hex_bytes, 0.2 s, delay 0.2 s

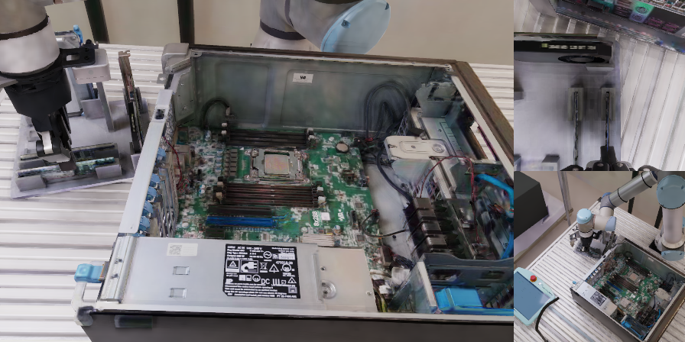R -252 429 413, 0 100 0, 29 0 -96, 3. Camera 472, 5 72 69, 100 -7 0

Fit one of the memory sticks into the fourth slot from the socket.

7FE7F87A9800800800FFF
